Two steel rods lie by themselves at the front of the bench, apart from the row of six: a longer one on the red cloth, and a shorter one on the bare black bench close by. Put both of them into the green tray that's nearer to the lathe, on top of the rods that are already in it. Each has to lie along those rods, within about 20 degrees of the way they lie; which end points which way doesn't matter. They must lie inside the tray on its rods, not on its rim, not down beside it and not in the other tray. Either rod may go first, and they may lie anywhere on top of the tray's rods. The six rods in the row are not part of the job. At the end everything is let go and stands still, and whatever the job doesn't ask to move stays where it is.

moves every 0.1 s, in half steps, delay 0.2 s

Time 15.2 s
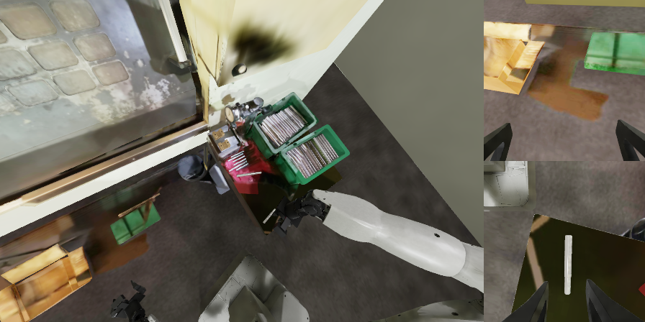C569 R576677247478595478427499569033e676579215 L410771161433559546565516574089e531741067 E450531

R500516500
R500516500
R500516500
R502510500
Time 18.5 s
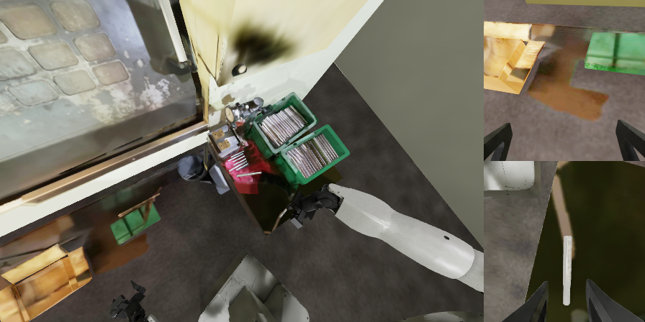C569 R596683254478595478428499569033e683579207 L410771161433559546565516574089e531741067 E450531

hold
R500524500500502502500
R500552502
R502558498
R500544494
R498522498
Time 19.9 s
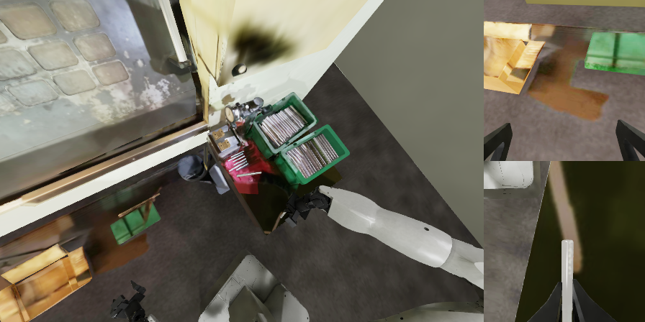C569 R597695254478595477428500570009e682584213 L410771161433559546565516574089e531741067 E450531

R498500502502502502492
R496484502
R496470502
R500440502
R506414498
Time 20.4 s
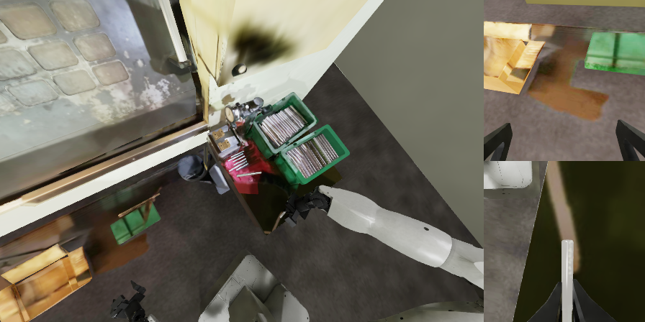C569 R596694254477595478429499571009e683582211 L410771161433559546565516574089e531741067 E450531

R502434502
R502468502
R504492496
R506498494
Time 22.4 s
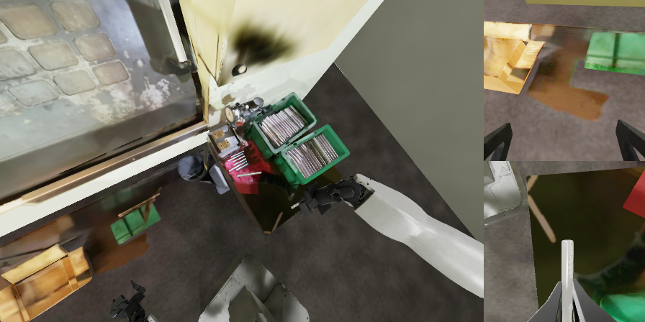C569 R595657265471595487458500591009e682570198 L410771161433559546565516574089e531741067 E450531

R491488566500536500492
R489492575500534500492
R493498564502526498492
R495502560500524498492
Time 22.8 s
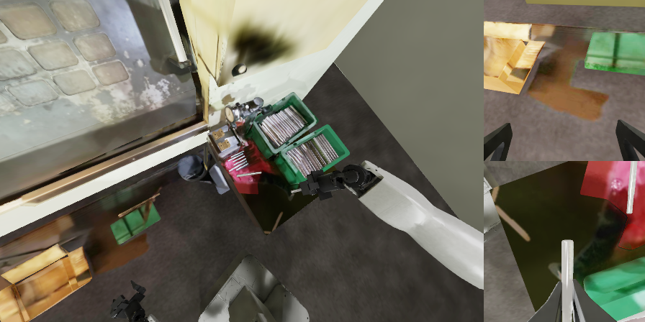C569 R594653279468595496485500599009e679571203 L410771161433559546565516574089e531741067 E450531

R491500568500528500492e490522543
R491500572500528500492e490526545
R493502570500528500492
R491504572500528500492
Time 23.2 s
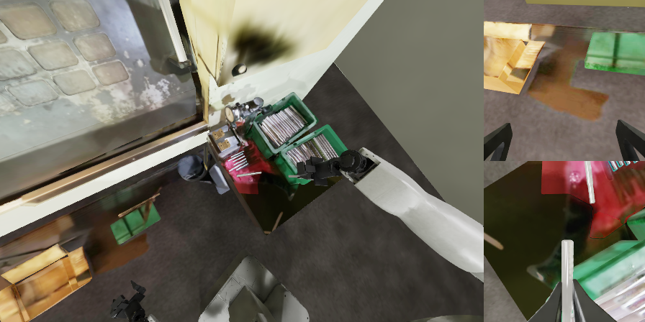C569 R593653290468595501501500600009e677573209 L410771161433559546565516574089e531741067 E450531

R491500570500526500492
R493502572498528500492
R495504574498530498492
R495504572500528498492e458494534
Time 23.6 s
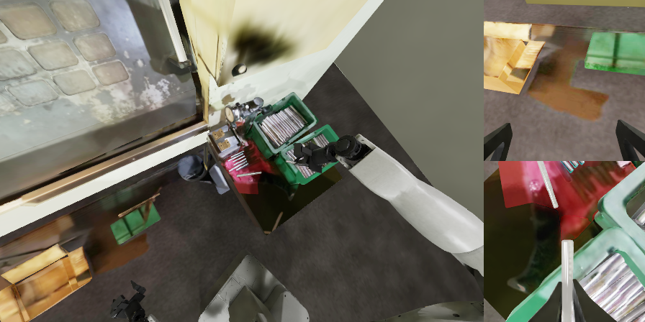C569 R591652305469595507523500597009e672577218 L410771161433559546565516574089e531741067 E450531

R495506570500528498492e449486532
R497504572500528496492
R495498570500526498492
R497502572500528498492e443490533
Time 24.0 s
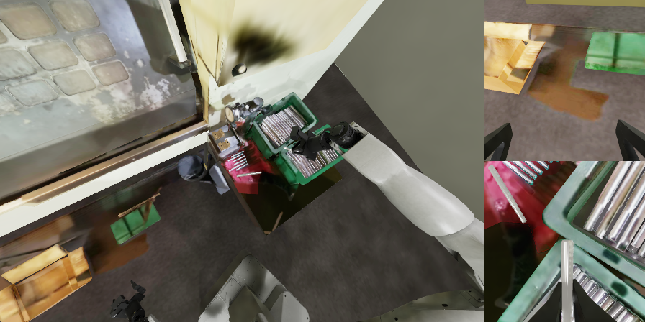C569 R589653318471595512539501592009e665578224 L410771161433559546565516574089e531741067 E450531

R499508574498530498492e433484533
R499506572500530494492e427482531
R497500572500536496492
R493498566500538496492
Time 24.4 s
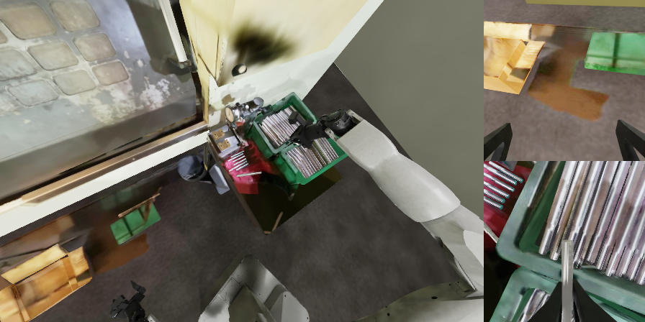C569 R588654331472595517556502583009e656578230 L410771161433559546565516574089e531741067 E450531

R497506564500532498492e435498529
R501512560500524498492e427492525
R504512550500516494492
R500512538502508494492
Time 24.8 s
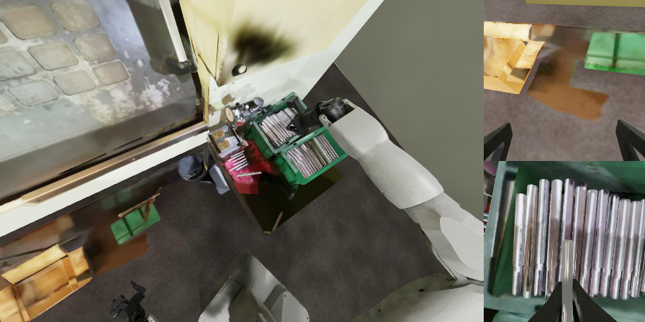C569 R587654344477595522574502568009e645578236 L410771161433559546565516574089e531741067 E450531

R495516526e449494514
R499514522e444486509
R499510514
R496510504
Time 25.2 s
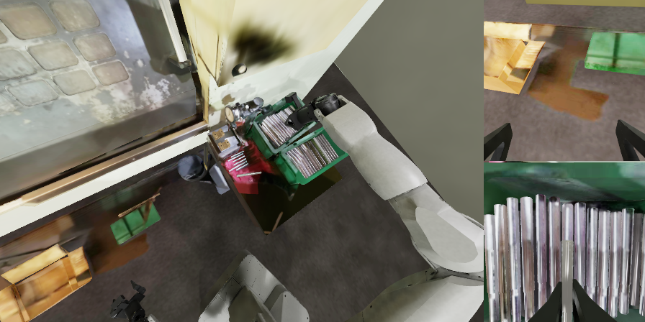C569 R587657349479595523575500566009e636578238 L410771161433559546565516574089e531741067 E450531

R498514500e468486499
R500512500e464482498
R502512502
R492508500
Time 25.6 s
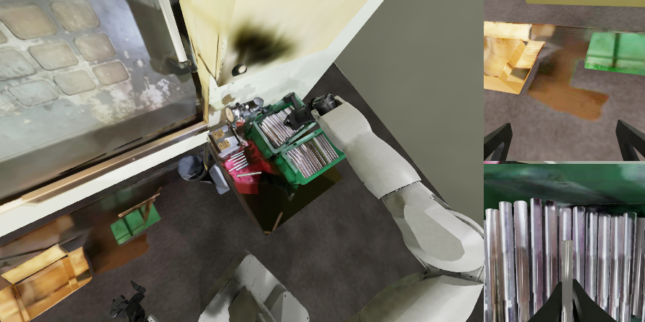C569 R588659350479595523576501565009e632576238 L410771161433559546565516574089e531741067 E450531

R496504500
Re488494501
Re488494501
R496496500
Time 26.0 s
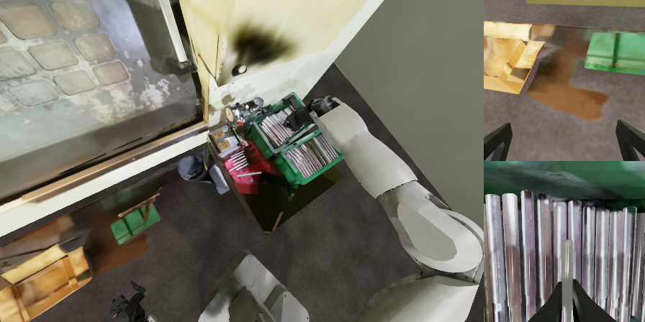C569 R586661350479595523575501566009e629575238 L410771161433559546565516574089e531741067 E450531

hold
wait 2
R504508504
R506520506
R506520506
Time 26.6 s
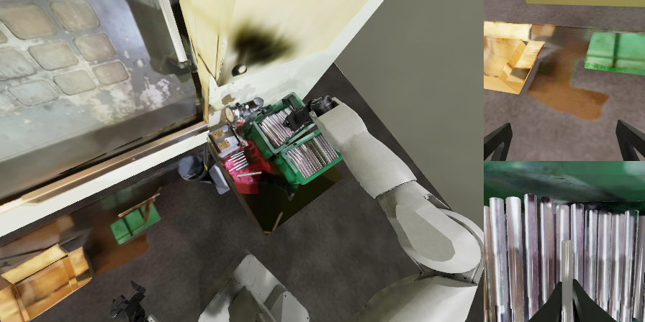C569 R586661350479595523575500566009e628575239 L410771161433559546565516574089e531741067 E450531

R506514504
R506506502500500500514
R506506500500500500514
R504506500498500500512e494498502
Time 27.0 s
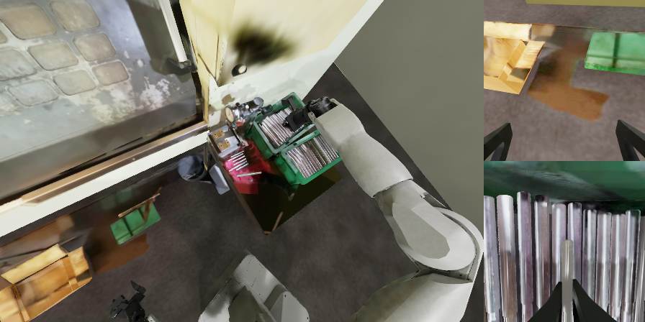C569 R587663351479595524575499566015e628576239 L410771161433559546565516574089e531741067 E450531

R500504498e492498500
R498504498
R500506496
R502504496
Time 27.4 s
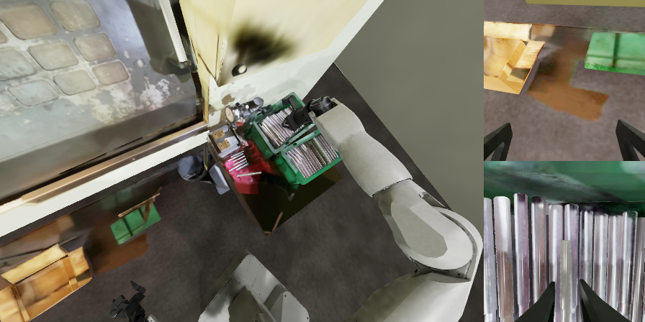C569 R587663351479595524575500567021e627576239 L410771161433559546565516574089e531741067 E450531

R500486498
R500470498
R496460492
R496450494
R483450481504494500500
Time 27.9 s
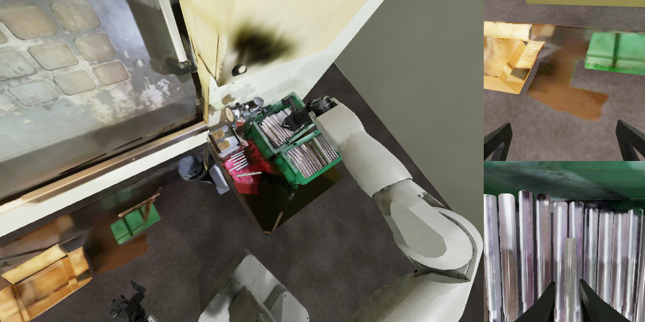C569 R587662349479595522575502567021e627574238 L410771161433559546565516574089e531741067 E450531

R477454469504488502500
R474464461504474504505
R474470459506464506505e503462472
R472474453506462506506e509462470
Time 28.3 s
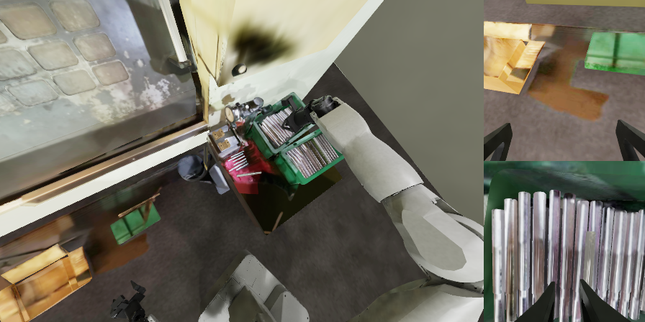C569 R582657343475595520568502574023e628570235 L410771161433559546565516574089e531741067 E450531

R465476444506462504500
R470476461504476504500
R470478461504478504500
R466482454506472504500
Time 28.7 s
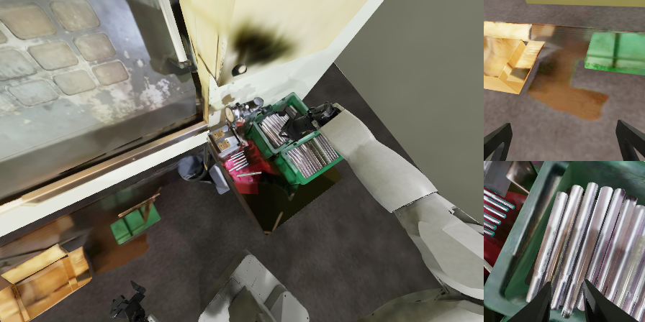C569 R577655333468593516547502588028e630565230 L410771161433559546565516574089e531741067 E450531

R470488453504474504500e527488483
R470486455504474502505e523490485
R466488452502472502505
R472496453500476500500
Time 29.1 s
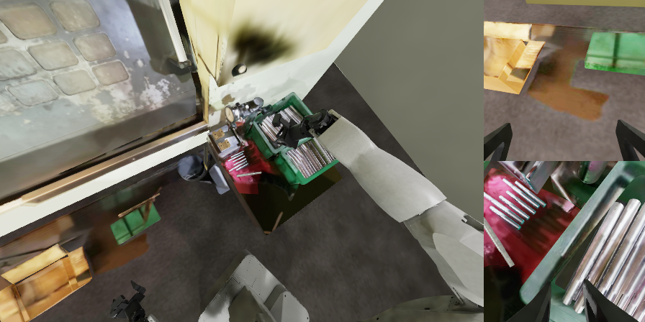C569 R570655323464593511530500596031e632562227 L410771161433559546565516574089e531741067 E450531

R472500453502476496500
R464500448504472494500
R464498450502474496500e504490492
R466500450502472496500e508496496
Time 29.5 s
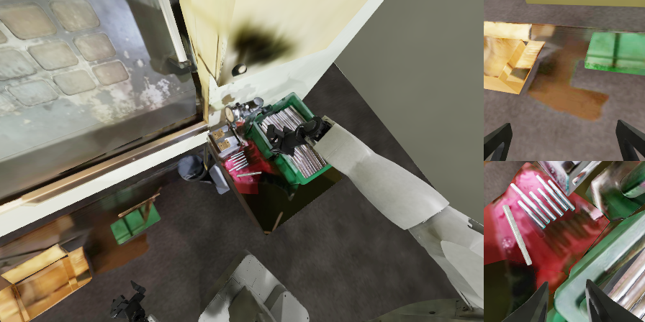C569 R564658312465594504512500599032e633561225 L410771161433559546565516574089e531741067 E450531

R470504447502468496500
R478506461500476496500
R478508461500476496500
R472510459502470494500
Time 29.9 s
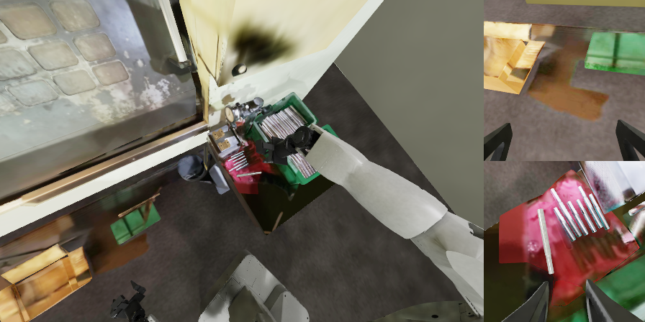C569 R558660303467594498493500600032e631560225 L410771161433559546565516574089e531741067 E450531

R470520455500478496500
R476528467502494498500e502506508
R491534486e513514513
R504536498
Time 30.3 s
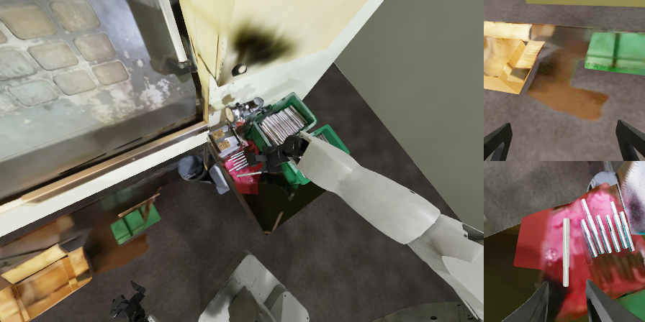C569 R551664294469595494480499598032e630560226 L410771161433559546565516574089e531741067 E450531

R506530508
R504524508
R502518506
R502514506
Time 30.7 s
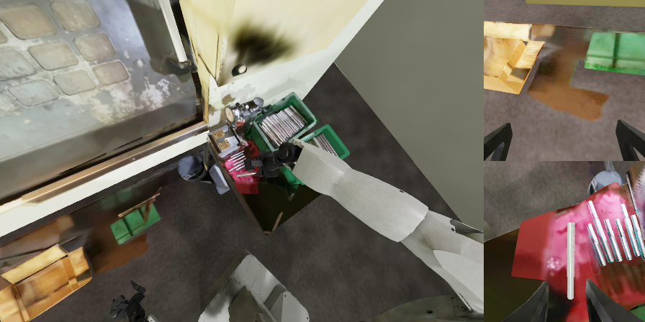C569 R552671294469595495482500598032e631563228 L410771161433559546565516574089e531741067 E450531

R502510506
R502510506
R502510506
R502510506e508512510
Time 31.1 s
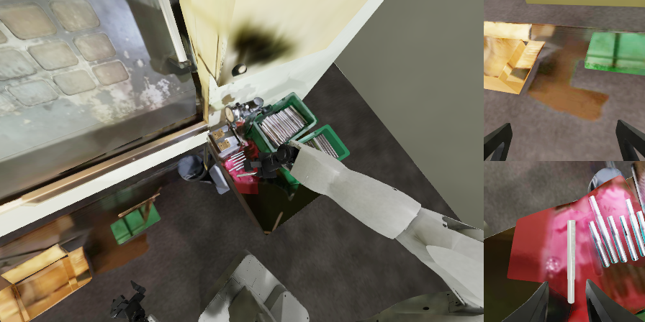C569 R553674294470595495482500598032e631564229 L410771161433559546565516574089e531741067 E450531

R502504506e510508508
R502498506
R502494506
R502494506
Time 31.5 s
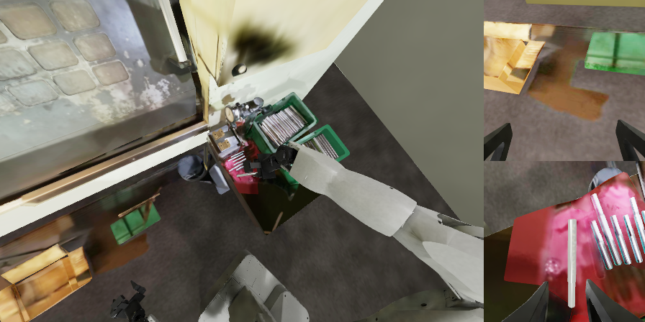C569 R553676294469595494482500598032e631566230 L410771161433559546565516574089e531741067 E450531

R500494506
R500494504
R500496502
R500496502
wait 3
R498526504
R496554506498498500500
R498576504
R502582502
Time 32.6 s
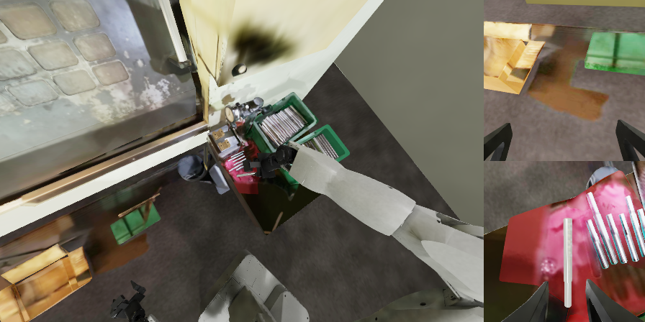C569 R552679296469595496481498598032e631568232 L410771161433559546565516574089e531741067 E450531

R504564500e507542532
R504546500e513534523
R500528496
R502516500
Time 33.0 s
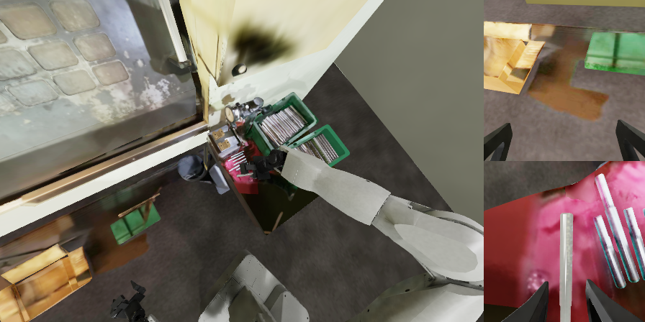C569 R552693296470595494481500598032e629574237 L410771161433559546565516574089e531741067 E450531

R498506500
R498506498
R498504498500498500468
R500502498500498500468
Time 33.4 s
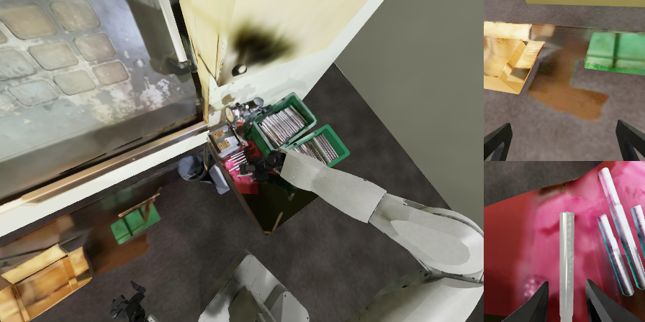C569 R553694296470595494481500598026e630576239 L410771161433559546565516574089e531741067 E450531

R500500498500498500482
R500500498500498502490
R500500498500500502490
R498498500500500502490
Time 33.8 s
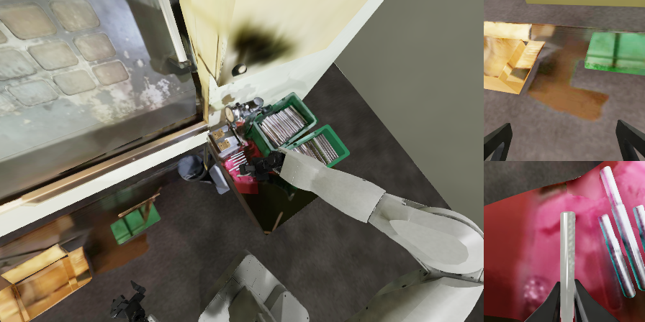C569 R552694296470595494480500598012e630576239 L410771161433559546565516574089e531741067 E450531

R498486500
R500472500
R500440500
R496412500
R494430504
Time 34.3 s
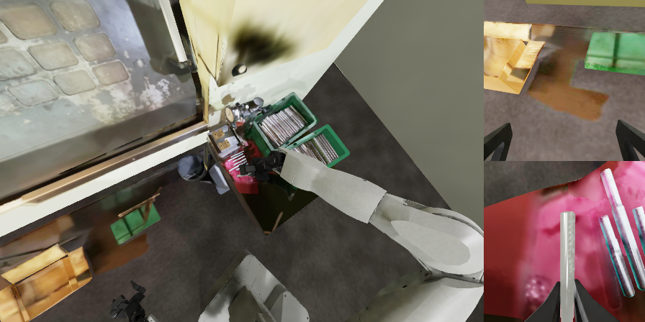C569 R553690296470595493480501598012e631574237 L410771161433559546565516574089e531741067 E450531

R494464504e512492491
R496490498e510502502
hold
hold
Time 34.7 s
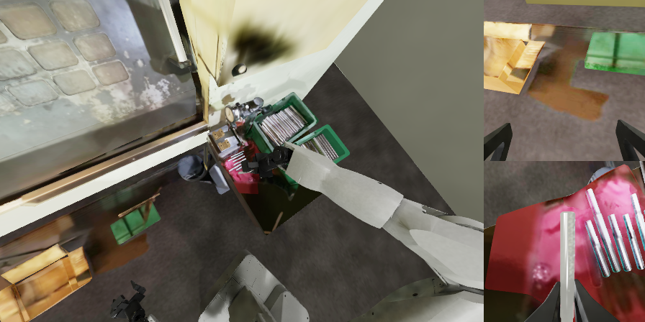C569 R552682297469595495480499598012e633572235 L410771161433559546565516574089e531741067 E450531

hold
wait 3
R509454514498512502490
R517410527498526506490
R520378541502532510490
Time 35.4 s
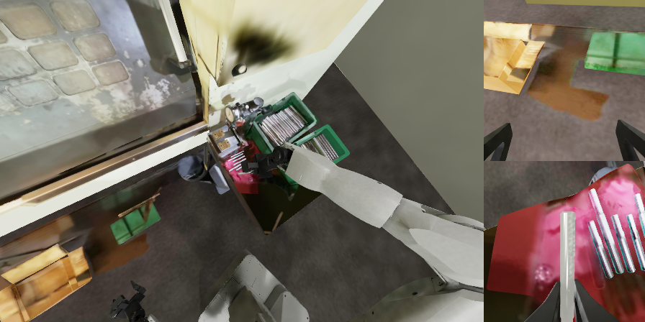C569 R553682296470595493482502598012e635571234 L410771161433559546565516574089e531741067 E450531

R518368549507532512490e560482463
R524392553503530512490e555496477
R531410559501528514490
R541444566500532506490
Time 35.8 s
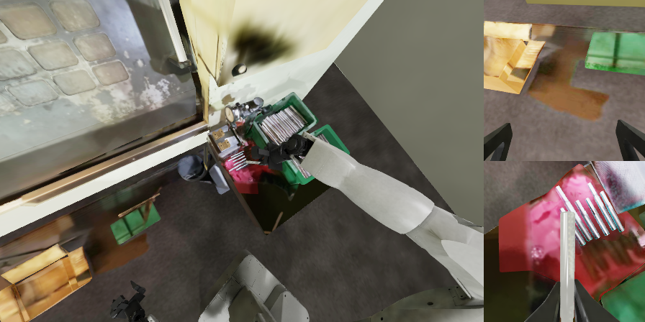C569 R558658306462593503507500600012e642568229 L410771161433559546565516575089e531741067 E450531

R545468564500536498490
R524482541500524498490
R526492543500518498490e500510510
R532496553498522498490e499516516
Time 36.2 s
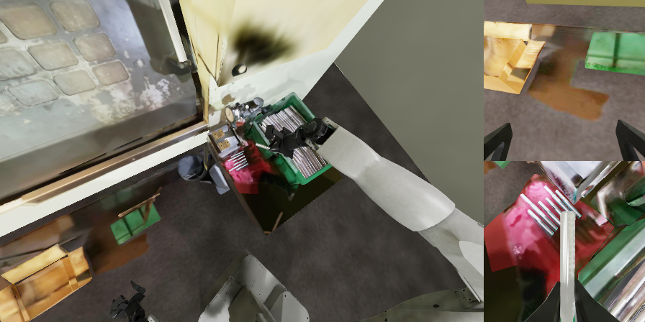C569 R566653316464593509526500597012e646569228 L410771161433559546565516575089e531741067 E450531

R541500566498526498490
R543504566500526498490
R543506564500524498490
R543504564498524498490
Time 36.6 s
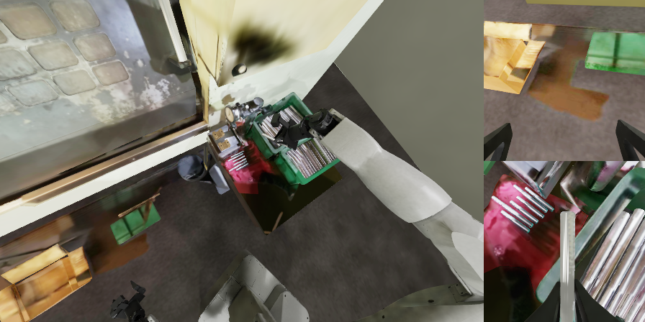C569 R573652328467593514542501591012e644572231 L410771161433559546565516575089e531741067 E450531

R528502543500516498490e470496509
R528504543500516498490e466494510
R532500551500520496490
R535494566500524498490
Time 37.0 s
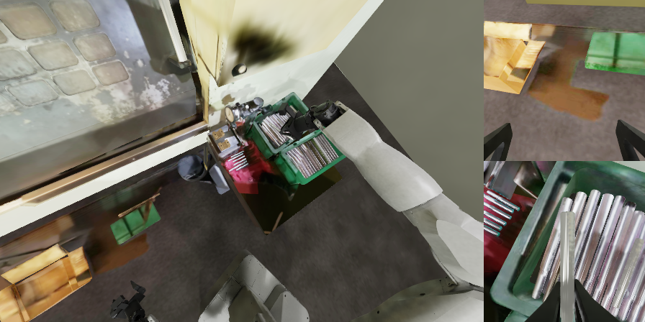C569 R581655338471594517554502584012e641574234 L410771161433559546565516575089e531741067 E450531

R526498543500516498490
R526502541500520498490e463500514
R532508547498530496490e453504518
R543510564500528492490
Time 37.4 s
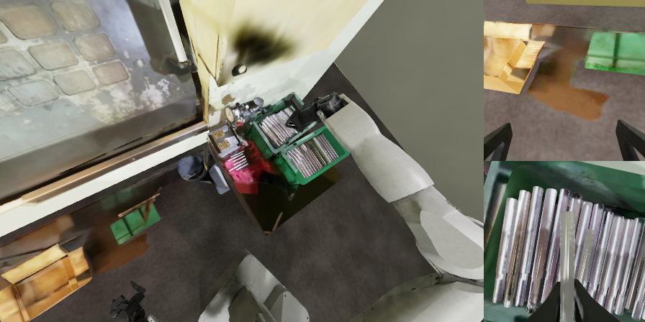C569 R585654345472594519564503577012e636576237 L410771161433559546565516575089e531741067 E450531

R541516564500518496490
R524526543500508500490
R521536525e469516517
R508540508e468504509
